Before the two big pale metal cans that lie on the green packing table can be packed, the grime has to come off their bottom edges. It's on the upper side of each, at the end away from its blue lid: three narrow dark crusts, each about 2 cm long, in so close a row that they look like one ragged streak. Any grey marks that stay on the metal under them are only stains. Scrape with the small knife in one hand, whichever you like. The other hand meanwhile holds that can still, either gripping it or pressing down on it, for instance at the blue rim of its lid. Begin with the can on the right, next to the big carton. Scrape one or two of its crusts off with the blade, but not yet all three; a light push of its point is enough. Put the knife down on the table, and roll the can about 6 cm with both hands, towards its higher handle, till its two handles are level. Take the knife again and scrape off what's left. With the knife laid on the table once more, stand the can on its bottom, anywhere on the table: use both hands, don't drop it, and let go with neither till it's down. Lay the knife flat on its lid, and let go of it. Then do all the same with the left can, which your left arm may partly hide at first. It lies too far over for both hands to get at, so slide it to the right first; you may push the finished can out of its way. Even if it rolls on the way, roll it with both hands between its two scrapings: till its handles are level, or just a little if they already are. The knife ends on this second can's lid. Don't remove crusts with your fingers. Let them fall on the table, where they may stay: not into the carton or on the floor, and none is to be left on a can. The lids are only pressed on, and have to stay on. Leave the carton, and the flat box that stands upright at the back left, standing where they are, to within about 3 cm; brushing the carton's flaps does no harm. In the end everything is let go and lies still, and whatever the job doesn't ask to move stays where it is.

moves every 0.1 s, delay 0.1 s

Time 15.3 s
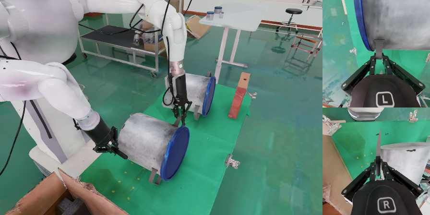C539 R452664381513596525560472575017e391551341 L524654419512598487415517549020e487541476

R487560486493519508490
R487560486493520509490
R490554490494516507490
R492549493495512506490
R496538497498507503490
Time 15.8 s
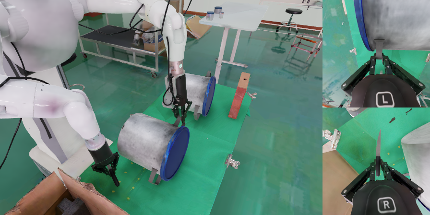C539 R445693373505599509585491551017e396565348 L524654419512598487415517549020e487541476

R499528502
R500517502
R500510502
R501506501
R500505500
